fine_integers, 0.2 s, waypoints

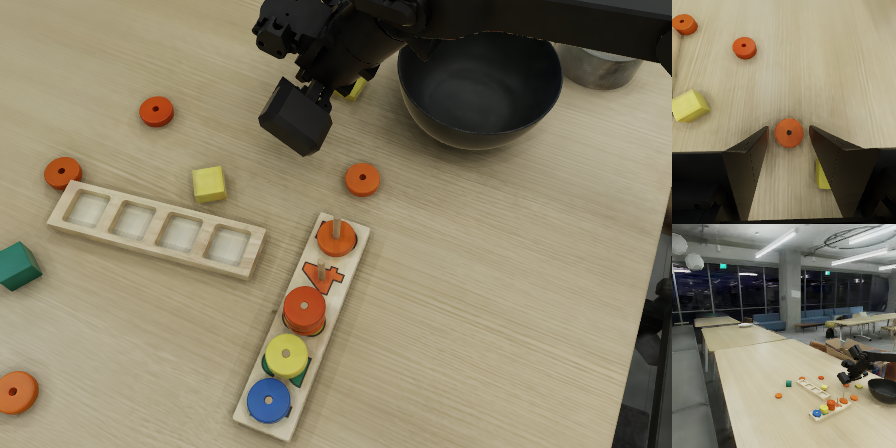R 541 -286 28, 53 -18 -83, -31 -95 1, 47. Camera 456 129 549, 4 -44 -89, -100 -9 -1
54099,-28633,2783,28820,-4506,8725,4744

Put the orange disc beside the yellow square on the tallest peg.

54066,-28615,2320,28826,-4529,8709,4812
